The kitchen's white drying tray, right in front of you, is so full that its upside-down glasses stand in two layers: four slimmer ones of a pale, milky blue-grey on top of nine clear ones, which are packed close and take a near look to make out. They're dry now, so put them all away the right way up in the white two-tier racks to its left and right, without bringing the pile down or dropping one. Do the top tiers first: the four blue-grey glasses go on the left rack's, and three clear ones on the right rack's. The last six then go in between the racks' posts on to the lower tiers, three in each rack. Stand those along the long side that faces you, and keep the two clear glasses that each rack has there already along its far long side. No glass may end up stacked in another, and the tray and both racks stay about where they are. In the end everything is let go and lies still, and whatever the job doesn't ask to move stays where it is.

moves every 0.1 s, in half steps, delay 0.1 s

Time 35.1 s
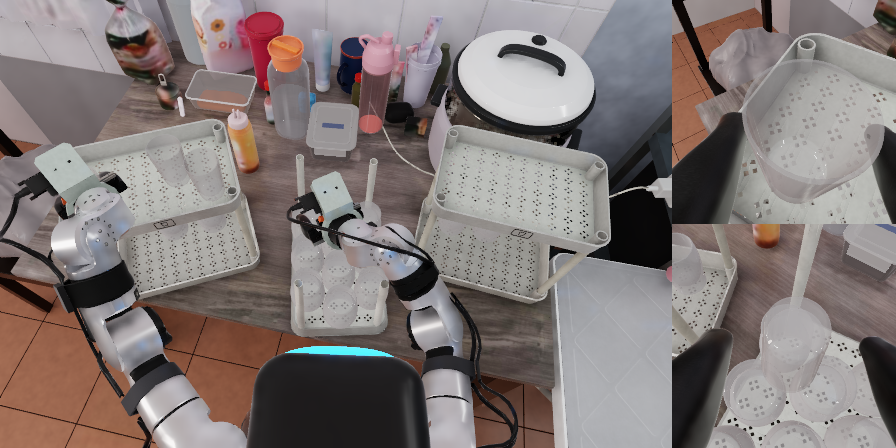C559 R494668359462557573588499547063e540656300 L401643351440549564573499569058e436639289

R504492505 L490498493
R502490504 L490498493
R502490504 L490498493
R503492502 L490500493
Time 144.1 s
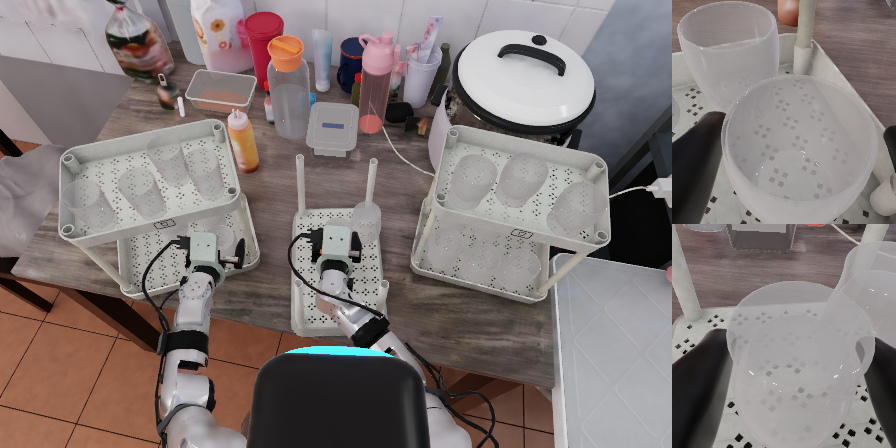C559 R504701366508534594600499492060e530682288 L442708364508538592600500491077e444679278

R499460502 L500480468
R496450499507498507490 L499464457
R493448495512496511490 L497454456
R493446490518496516490 L501450457506500495500
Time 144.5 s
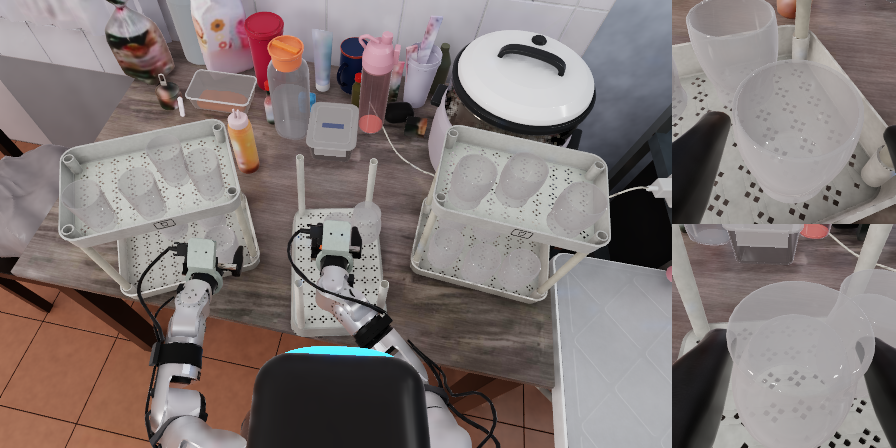C559 R503695366506531595600501493060e531682288 L442706358509540591600500491077e440680272

R492448484523496519490 L505450459508502489500
R490440476536496526490 L517442466519508477500
R489428470547494531490 L526436470526512467500
R488416465554492538490 L540424475536516457500
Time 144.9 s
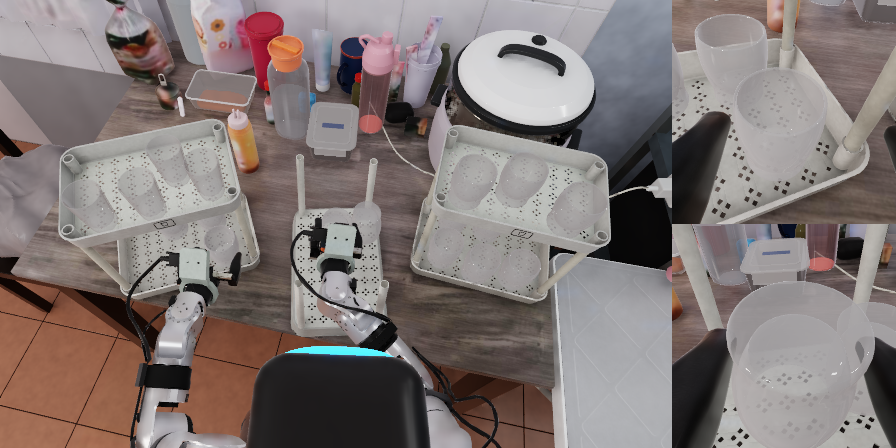C559 R502686363502517598599513496060e533685285 L444699351514534593599493487077e437681264

R489410460557490541490 L551416477542518449500
R492406460553486546490 L552412478541518446500
R496406458550484548490 L551412477540518445500
R499406460542478552490 L549414473535518444500
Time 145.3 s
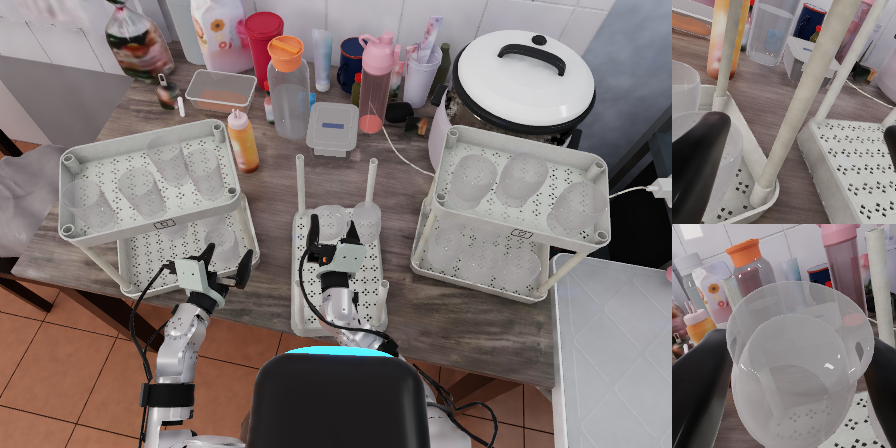C559 R500672357495487599593536509060e534689280 L454686347531506595591468472077e440685259

R504408463536476553490 L545414471530520440500
R505412469528470554490e492508487 L541412470523522440500
R508416471522468555490e491506491 L539414469519524440500
R507420476516462553490 L538414471513528438500
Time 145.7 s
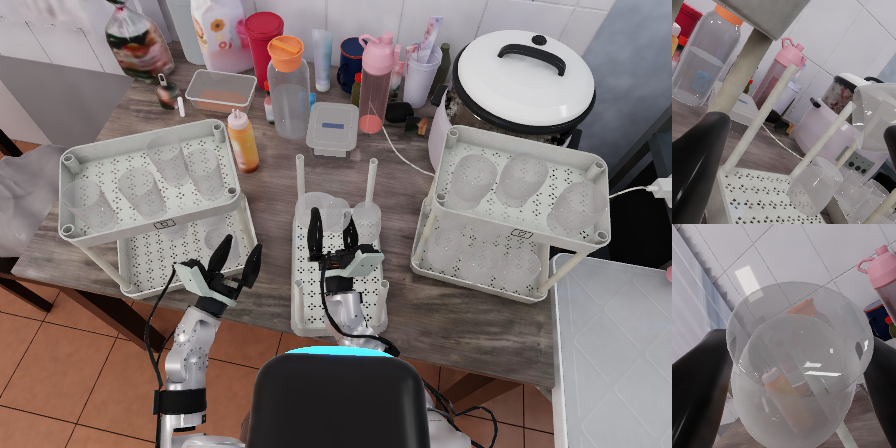C559 R500657352488464593575558532060e534691278 L463671343540477589571446455077e445688258

R507422480512460553490 L539412473510532438500
R502424487509454553490 L535412478507534439500
R497424490507452552490 L534414483505536437500
R490432493507450549490 L534418490504534439500
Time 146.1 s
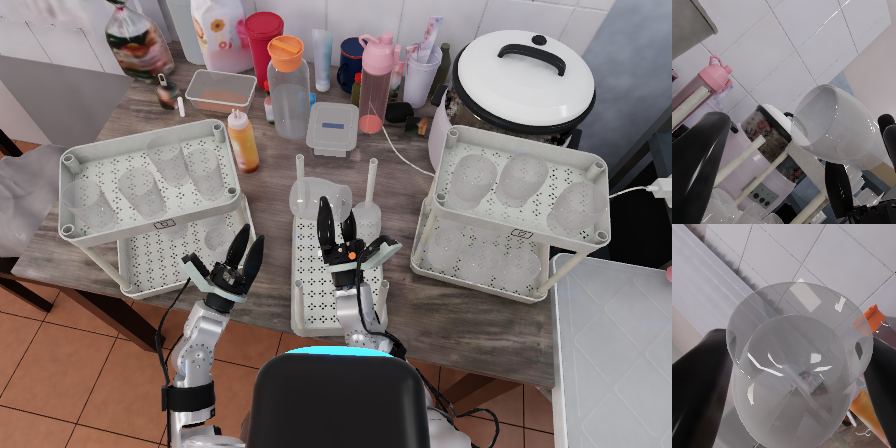C559 R501643349480453586544574551060e534690279 L470655340543456579537429440077e449689261

R486438495505452548490 L535422496503532444500
R481456496504460540490 L532440503504526456500
R478470499504468532490 L532456510502520467500
R483490503502482518490 L520482510498512482500
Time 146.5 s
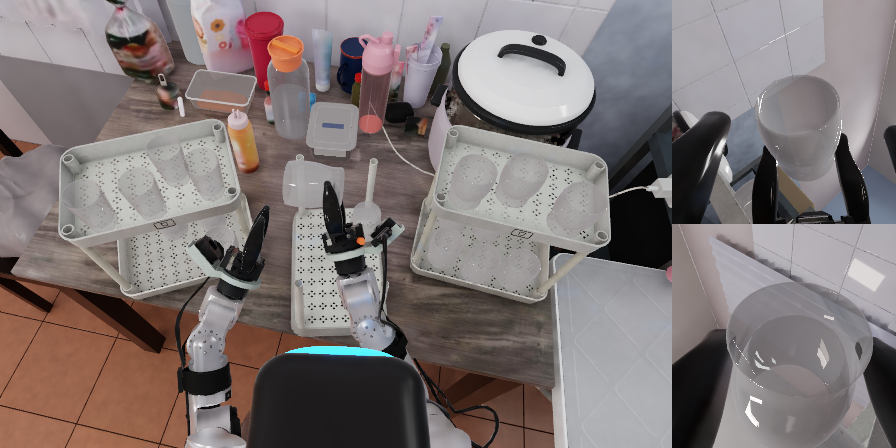C559 R499632348474443578510579561059e532687283 L475641340539440569504426433077e455689268

R490496500501490508490 L509496504497506490500e519502508
R496500499 L504504501e512502501
R497500498 L503504500
R497500498 L502504501
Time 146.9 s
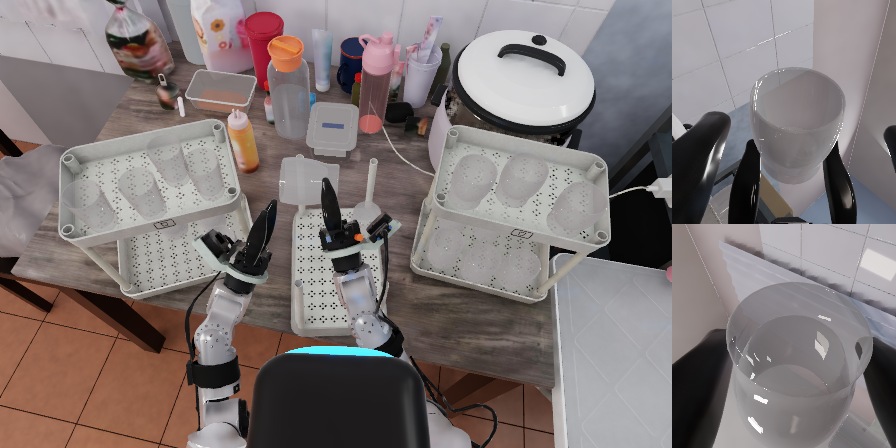C559 R498631349473441576502579562059e530687283 L477639340538437568497425433077e458689271

R495500497 L503504500
R497500498 L503504500
hold
hold
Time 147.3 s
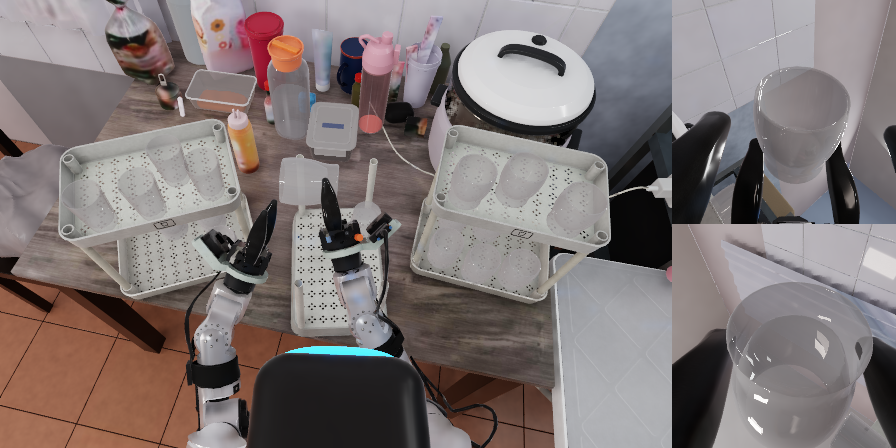C559 R498631348472441576502578562059e530687283 L477639341538438568497425434077e458689271

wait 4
L516484516500502503500
L528470533500504507500
L535466540500504507500
L533474540498502506500
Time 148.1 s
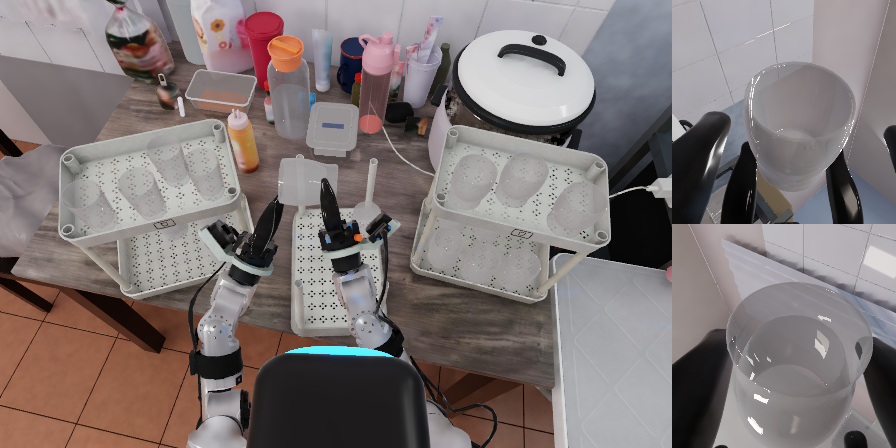C559 R497631348472441576501578562059e530687283 L481635343541438567497426433077e458687275

L524482532
L517488524
L510494514
L506494509
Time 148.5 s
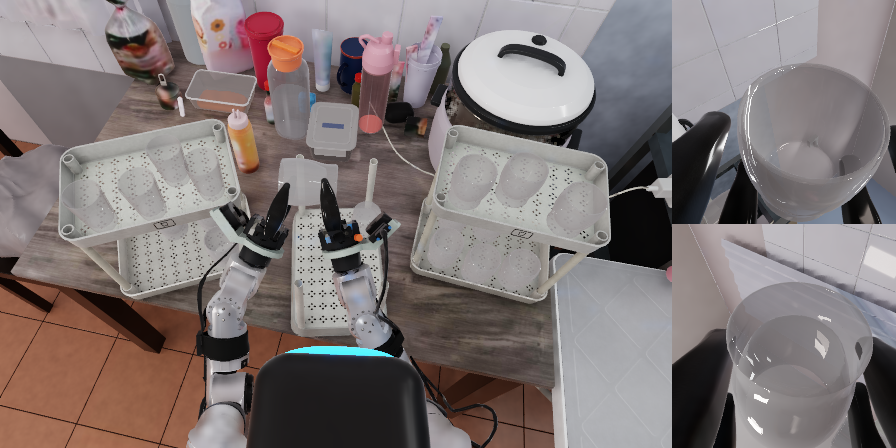C559 R497631348472441575501578562059e530687283 L485632348543440567498425434077e460684280

L503494507501500498479
L500494503501500498479
L499498504498500499488
L498498503498498499488
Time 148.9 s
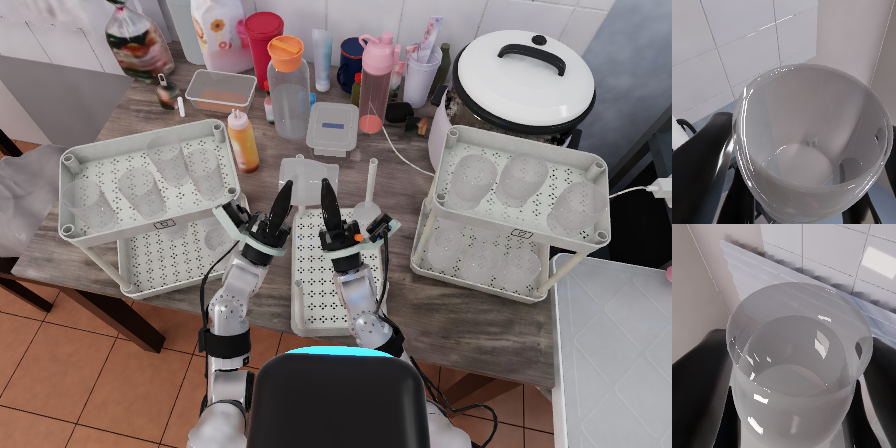C559 R497631348472441576502579562059e530687283 L486632349543439567497425434069e460683281

L498498503500498500488
R498500499500500500514 L498496503
R498500499500500500513 L498498503
R498500499500500500509 L498498503
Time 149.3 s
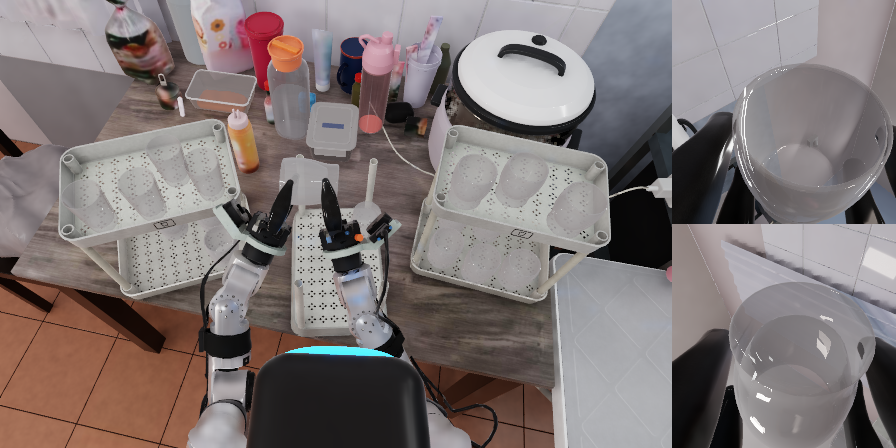C559 R498631348472441576501578562066e530687283 L486632349543440567497425434069e460683281

R499504502 L498494499
R499504502 L498494499
R499504502 L498496499
R507514490 L477496498
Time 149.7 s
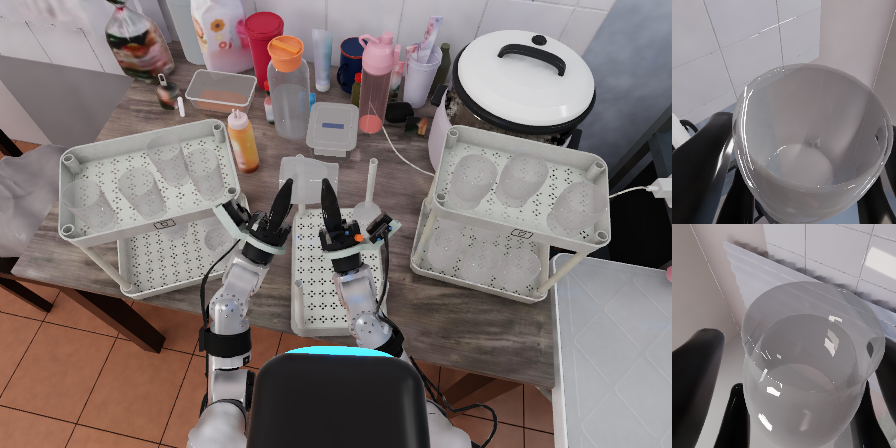C559 R498630348473440575501578562071e530687283 L486632349543440568498425434069e460683281

R513524478 L452496498
R517526470 L446502496498498503490
R519522470 L451508492495496504490e483502493
R517516480500502490500 L459526488489490512490e490512480
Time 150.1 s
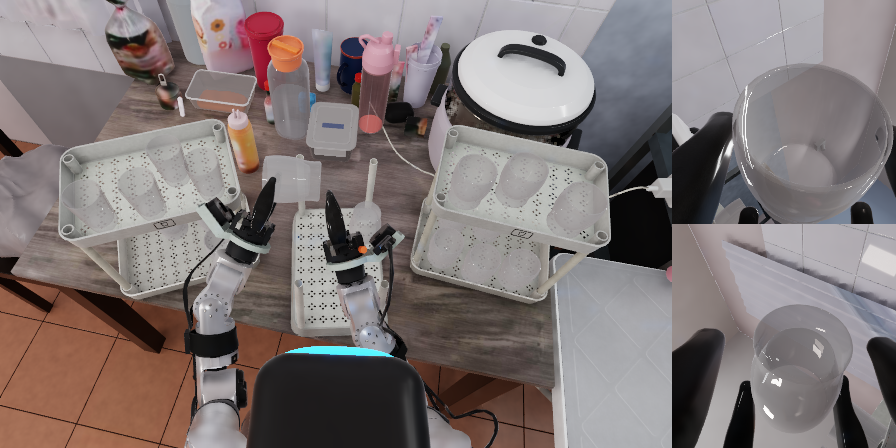C559 R499634344472441576500579562071e532690279 L479633350542442570502424435069e456683281

R516512492498504482500 L461536482487486518490
R515512506495506472500 L461558479482478529490
R518516516493506468500 L459566475481474533490
R519516526492508463500 L457574474479472537490
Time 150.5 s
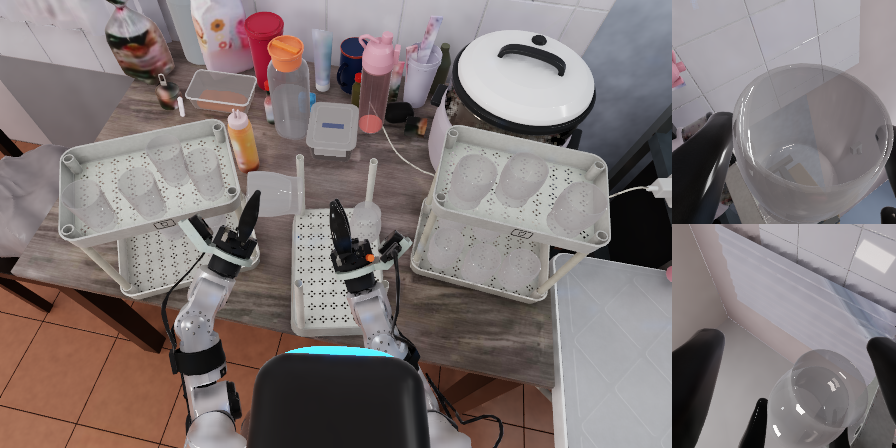C559 R501636342466445576510578561071e538691278 L471642348540455580518418445069e453686275

R520514531492508460500 L455574473479470537490
R521516540490510456500 L452574478479470537490
R523520543488510455500 L450572481478470534490
R527530549488510452500 L443572487478468534490
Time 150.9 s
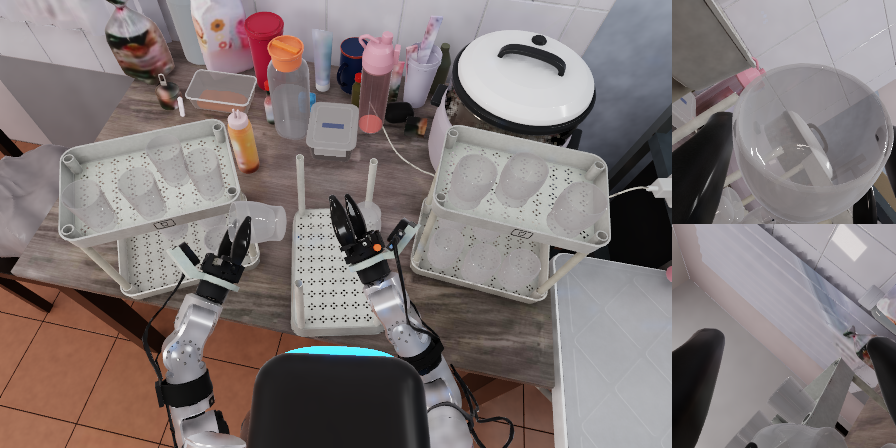C559 R503638347456457579533574558071e546686282 L463657344532476592544418464069e450689264

R530536551486510451500 L439572489476466534490
R535546554486512451500 L432566496476466534490
R538550554487512454500 L428560500478466531490
R538560550485512455500 L423556504478466531490
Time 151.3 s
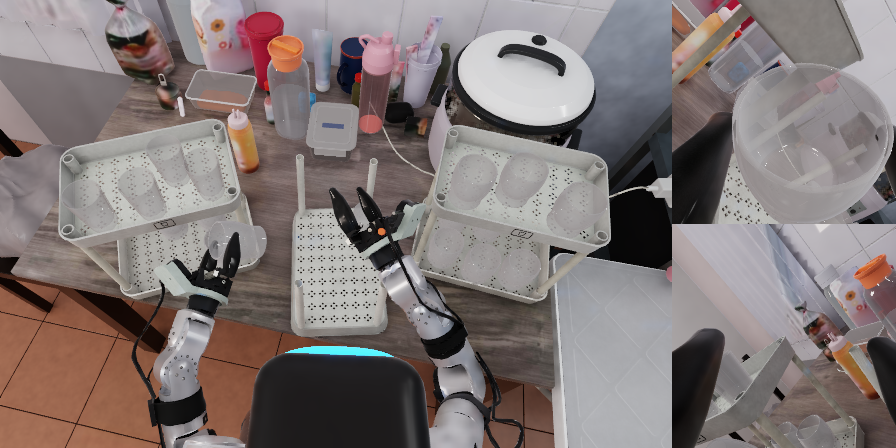C559 R506645354449478583557564552071e554679285 L453669343517496599565425486069e448689258

R539562545487510456500 L418560505475464531490
R541564539489508457500 L412558506471462533490
R543566536490510459500 L408556505468460534490
R542566530490510459500 L403550505467458536490
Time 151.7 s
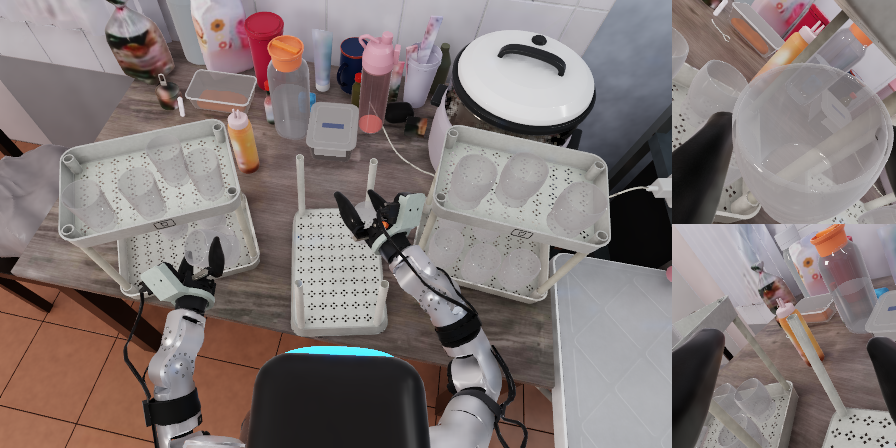C559 R510657360447499585573550546071e558674286 L439680344495513599578438512069e446688258

R542564527492510460500 L406546504467460536490
R544562524491510457500 L404546503464460536490
R545562523490512456500 L402546499463458538490
R544562521491512454500 L404542497463458538490
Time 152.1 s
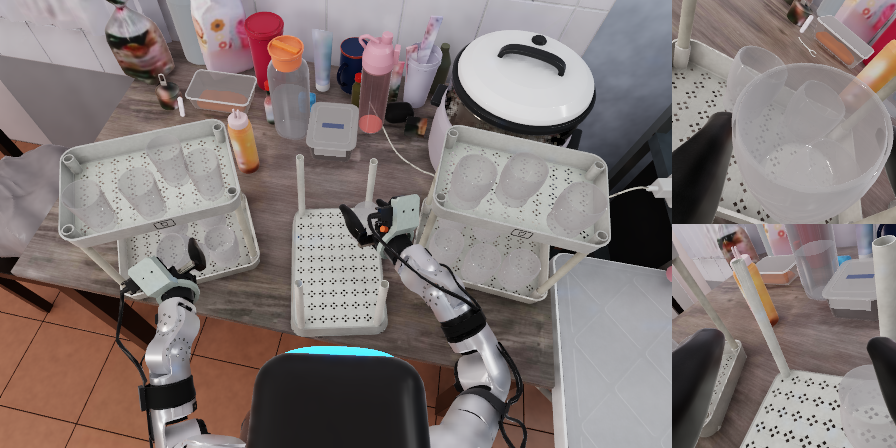C559 R514670363451518585585533542071e560672287 L424688346468528590582460541069e443686263

R544564521491512454500 L405540499463460538490
R540558523494512457500 L417534500470466532490
R539554525495512459500 L426532501475470529490
R532542528498512469500 L439526503481478523490
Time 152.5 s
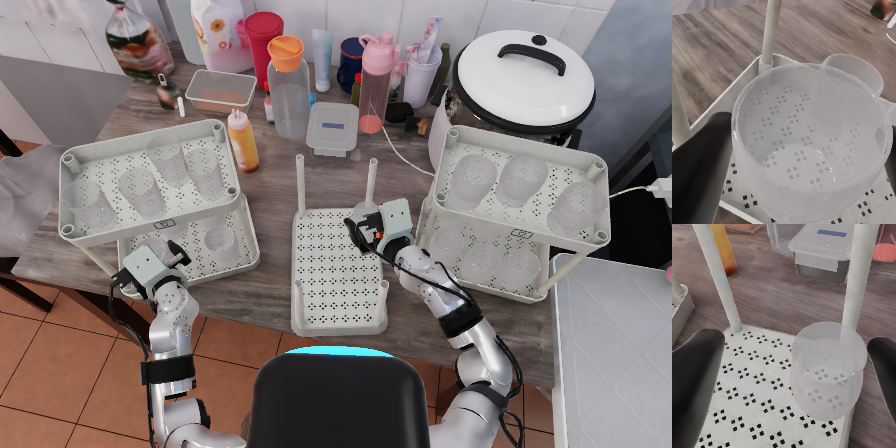C559 R517683365460536584591511539071e560670288 L411695347445537575576486563069e442683270

R526534529499510477500 L444520507485482521490
R523514523501510488500 L460510501491488516490
R523496519503508495500 L475500497496492509490
R520484514504508501500 L483490496500496507490
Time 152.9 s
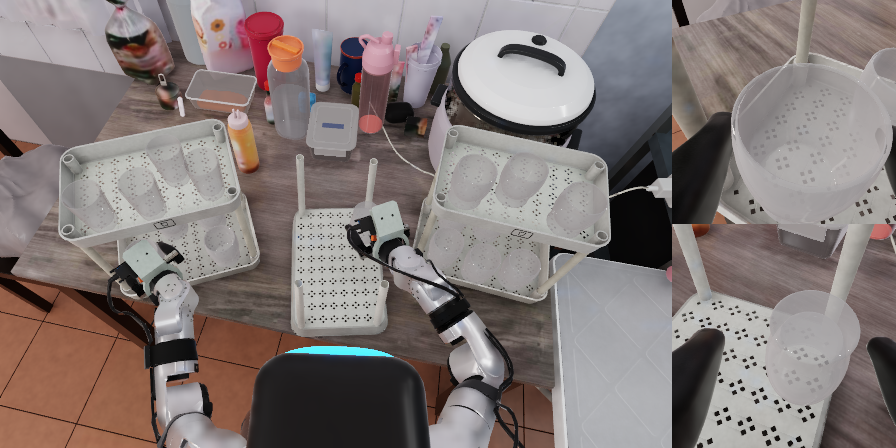C559 R518691367466543583593500538071e557670290 L405700349436538567572498570069e443680275

R520480514504508501500 L487486498501498506490
R520480514506508502500 L487488498
R518480513506506502500 L487486498501498506490
R517484510504506501500 L490490497
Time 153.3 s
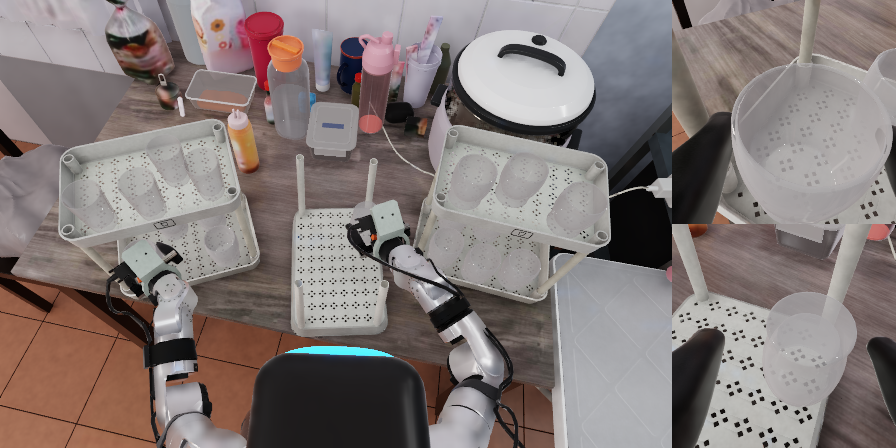C559 R519691367467543584593500537071e557669290 L404700349436538567571499570069e442680275

R513490507 L494492498
R507494505 L496496499
R503498502 L498496499
hold
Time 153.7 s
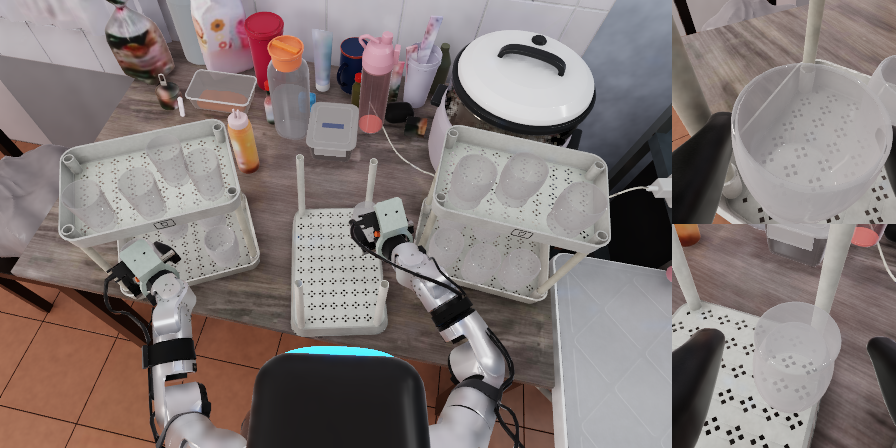C559 R520689368468542585594499535071e557669290 L403699349435537566571500570069e442680275

hold
hold
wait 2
R497512508 L496506509
R494526518 L492510519
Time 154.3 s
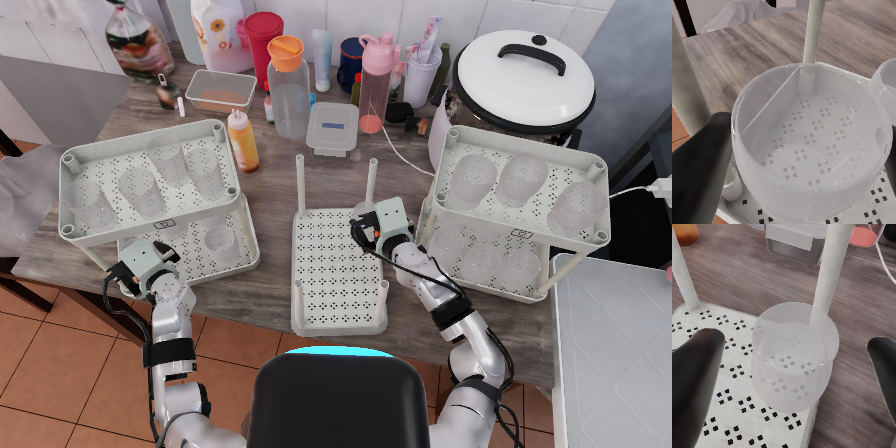C559 R520689369469542585594499535071e557669291 L403698349435536566571499570069e442680275

R494536525 L490520520
R495538528501498498500 L492528519
R497536525 L495538514
R497534522 L499544512
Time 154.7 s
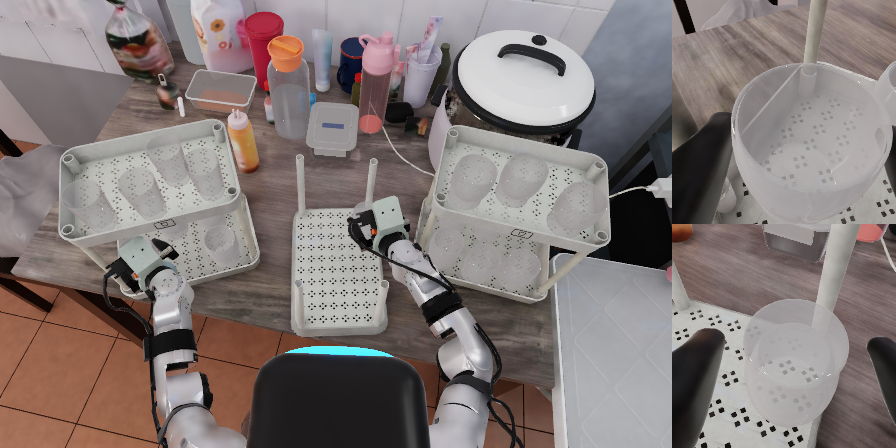C559 R519694373468541585594499535071e553670293 L401701352434537566570499571069e443678279

R496528517 L504544508
R496522512 L504538505
R497514508 L507526505
R497510505 L508516506
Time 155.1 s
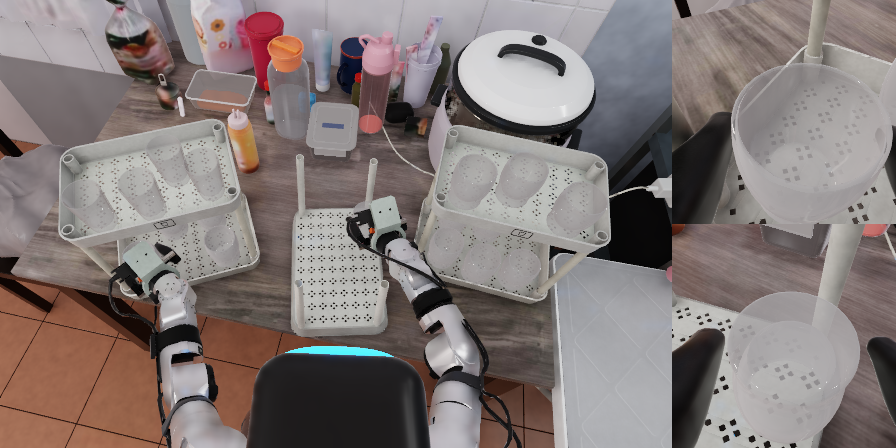C559 R519699376469541586594499535071e548670294 L400708352434537565570499572069e445677282

R496506502 L510508507
R494504501 L510504507
R493502500500498500473 L510502507500502500514
R491502499500496500473 L510502507500502500510
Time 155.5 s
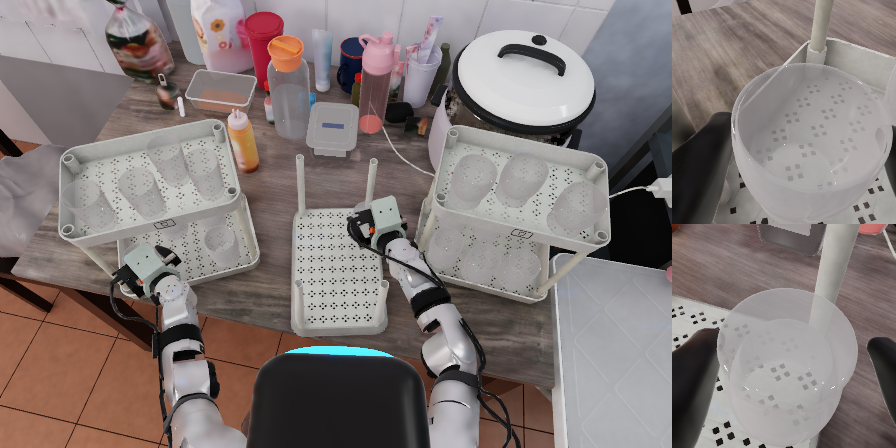C559 R519700376469541585594499535065e547670295 L400709352433536565570499572069e445676283

R494502498500498500484 L511504505498502499507
R497502498501498498486 L512512501
R497502498501498498486 L509510501
R494502498500498500486 L507508500
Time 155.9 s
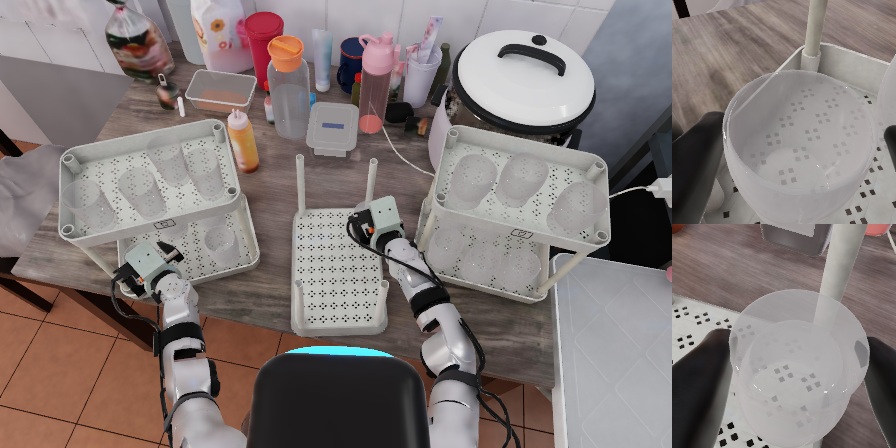C559 R519699376468541585594499535059e547670295 L400709353433536566570499571077e446676283

R497494498 L515498486
R498484499 L526484474
R495464497501498506490 L535470468
R496444499502498511490 L541462470
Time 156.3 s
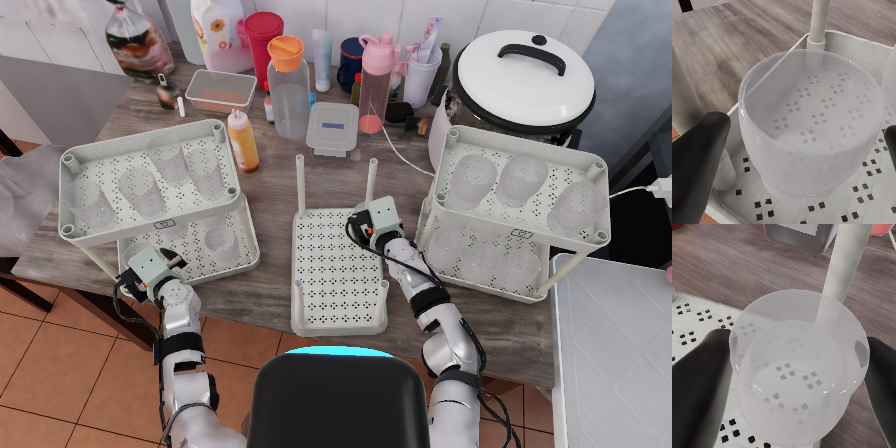C559 R519699376468543585593498536059e548670295 L403709349433537565570501571077e445680278

R490424500505498523490 L540464472507504497500
R485420497507496532490 L539466473509506494500
R480414493510494541490 L546460484518514486500
R480412490510494544490 L553456494528520478500
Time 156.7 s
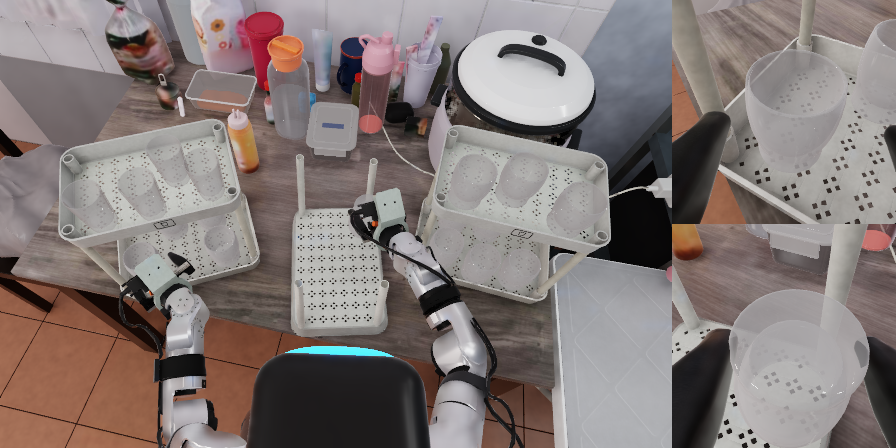C559 R518690375463538585593508537059e551668294 L410703344436536568573498569077e445685269

R478412487510494549490 L564446504538528471500
R477408484512494553490 L571440511544534465500
R478404482513494551490 L573434515547536462500
R480400480514494552490 L573432515547536462500
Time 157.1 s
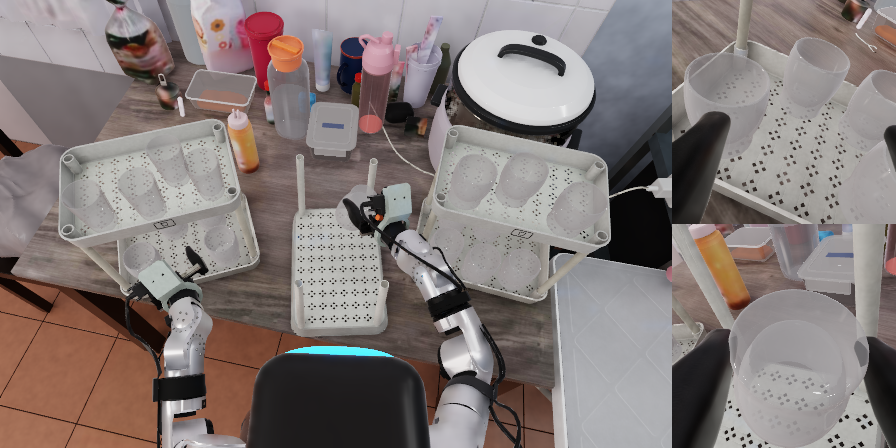C559 R514678372452524584586530540059e554669292 L422695345456529585581472551077e445687263

R481396479514496549490 L572432510546534464500
R481398479512496548490 L573432505544534463500
R479402475512496545490 L572430500541534463500
R480408473512496545490 L571428497540534462500
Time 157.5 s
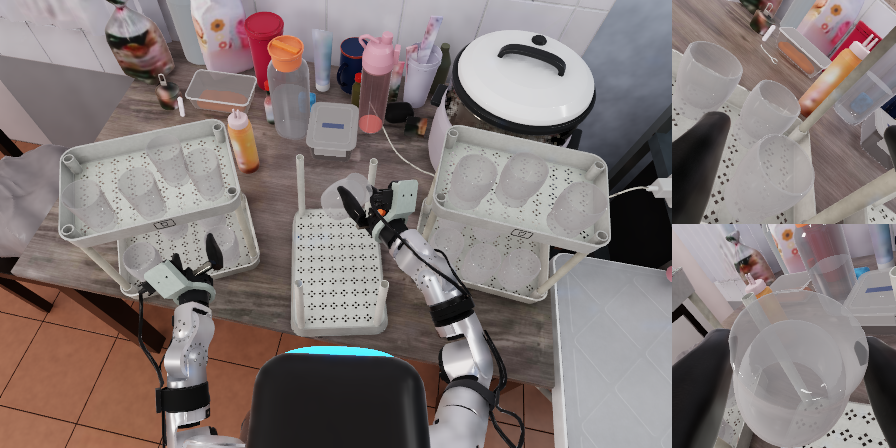C559 R510663369446506584575549545059e554672291 L436683348482511598580444521077e447689260

R482412470511496547490 L571428490537536462500
R483414466511494547490 L569430486535536461500
R485420462508492550490 L568428480532538462500
R487424459507492552490e467532491 L568430477529538459500
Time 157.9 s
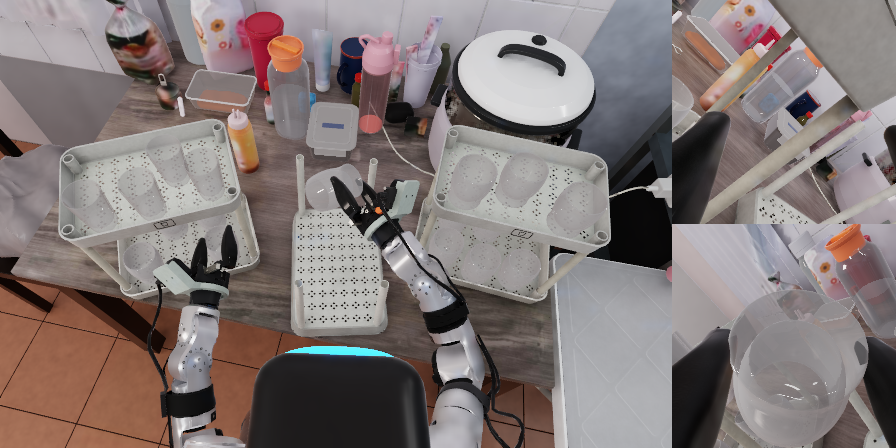C559 R505651364445489582559564549059e551675290 L450671347504491599567427490077e450690259

R487432456504490552490e461536489 L569428473529540459500
R490434456504490552490 L567426472530542458500
R491444457504490552490 L563424471530542458500
R487450456503488554490 L563424471530544458500
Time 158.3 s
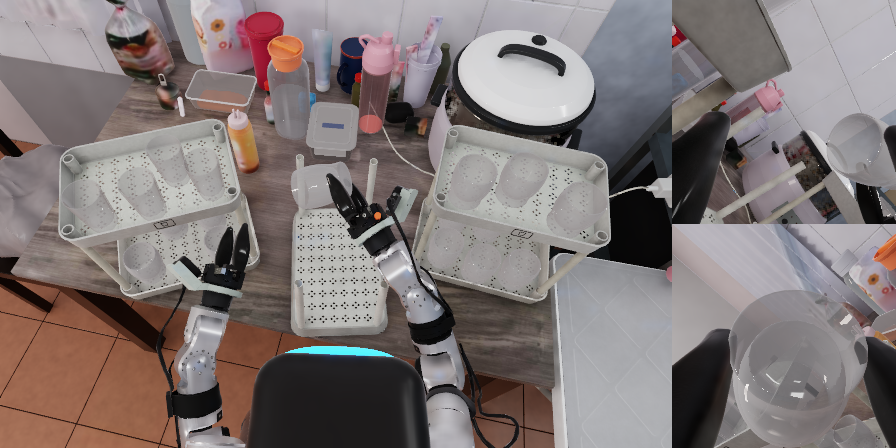C559 R502641357446471579535578552059e545681288 L462658343523470592543418462077e453691260

R486458458504490550490 L560428474527542458500
R485462460503490547490 L560434479526540460500
R483472468503492537490 L550448492520532468500
R477478474505492528490 L542460503516526474500
